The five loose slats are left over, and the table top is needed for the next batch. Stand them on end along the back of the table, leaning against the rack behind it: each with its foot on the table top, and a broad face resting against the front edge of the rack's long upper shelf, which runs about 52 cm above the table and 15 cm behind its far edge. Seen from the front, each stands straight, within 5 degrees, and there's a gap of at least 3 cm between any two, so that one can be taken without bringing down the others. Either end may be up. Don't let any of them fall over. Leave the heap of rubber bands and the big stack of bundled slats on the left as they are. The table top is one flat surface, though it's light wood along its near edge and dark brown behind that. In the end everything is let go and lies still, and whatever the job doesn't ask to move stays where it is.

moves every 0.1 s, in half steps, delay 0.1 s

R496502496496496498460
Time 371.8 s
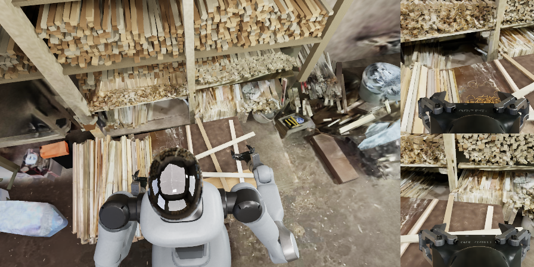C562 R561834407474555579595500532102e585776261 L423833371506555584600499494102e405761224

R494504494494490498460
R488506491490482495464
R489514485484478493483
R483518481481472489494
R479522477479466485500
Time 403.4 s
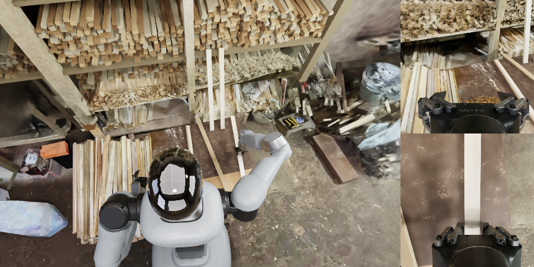C562 R572885417503600509600497508030e590739360 L423833371506555584600499494102e405761224

R493366510534498506490
R489368511538496508490
R489370523540496508490
R490372531542496506490
R491378548544496507490e553482415
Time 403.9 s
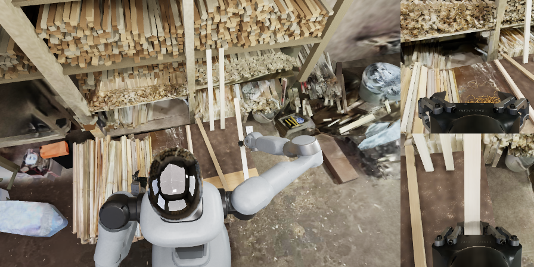C562 R572853423498591541599497510030e611720345 L423833371506555584600499494102e405761224

R493384556544498509490e543494422
R494392572544498509490
R493402584542496508490
R490414600540496508490
R498424610538498506490
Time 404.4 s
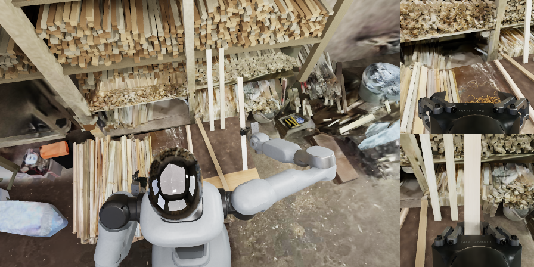C562 R570826441491568573599499513030e618718333 L423833371506555584600499494102e405761224

R493442620532498504490
R491456624528498504490e471542546
R486472631524498503490e459554556
R490488632520500503490
R488504632516502503490
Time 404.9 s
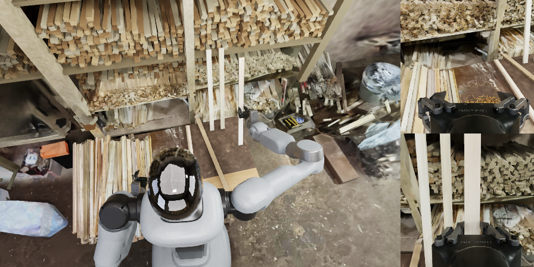C562 R568814472486547587599500516030e610725343 L423833371506555584600499494102e405761224

R488512632512502503490
R491524618508500500490
R496528604e413564557
R501532578e421558541
R502532560
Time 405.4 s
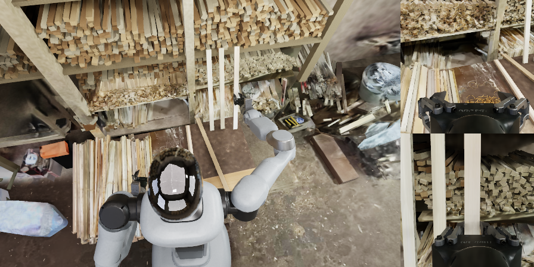C562 R563819500484540590599500517030e591738361 L423833371506555584600499494102e405761224

R506526538
R504516526
R505508512
R502502506
hold
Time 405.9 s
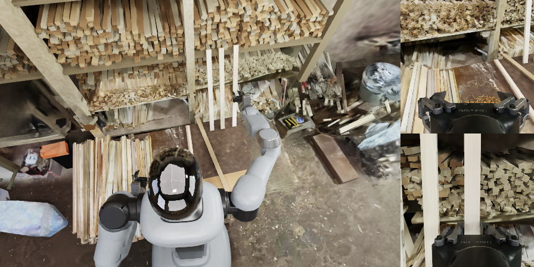C562 R563824508486540591599500516030e579745366 L423833371506555584600499494102e405761224

hold
hold
hold
R498506500
R500512502
R500510502
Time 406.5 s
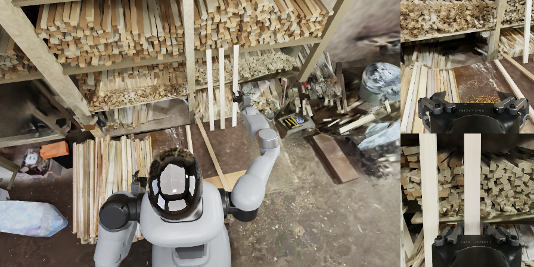C562 R563825508485540591599500516030e578745366 L423833371506555584600499494102e405761224

R502508504498502500490
R502510504
R500510502
R500508502
R502504504
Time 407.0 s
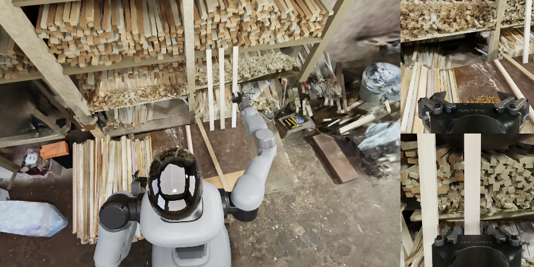C562 R563828509486541590599500515030e575747367 L423833371506555584600499494102e405761224

R500504504
R500506502
R502506500
R502506500
R500506500
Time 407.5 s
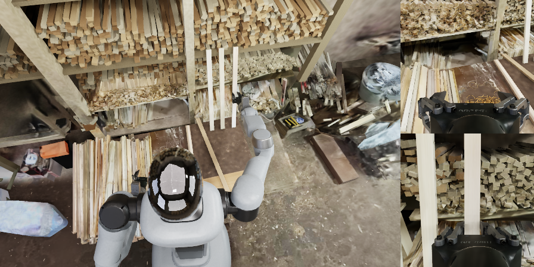C562 R563829509486541590599500515030e573749367 L423833371506555584600499494102e405761224

R500504500
R500500500
hold
hold
hold
R500500500500500500527 L514504507496498500460
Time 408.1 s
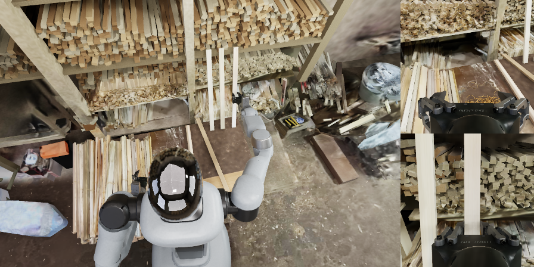C562 R563829509486541590599500515030e573749367 L423833371506555584600499494102e405762224

R500500500500500500527 L525508512492498502460
R503496490500500500521 L549512525486496501464e502548540
R503492482500500500506 L562518534480494501483e506566560
R508480458 L588526545478494499494
R510472438 L599536550474492498500
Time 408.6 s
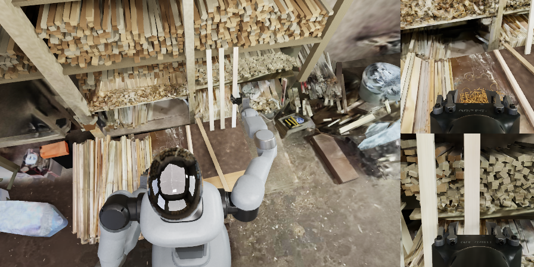C562 R564828506487541590599500514055e579746365 L433838375501566575600500499057e406772235

R509468408 L605550550470492498500e410590697
R507464388498498500500 L597554552472496504500e413574719
R501466376494496500500 L595568548470496506500e484562701
R499468374494496502500e592464405 L593570550472496502500
R501476372494498502500e578474400 L588576543474494500500
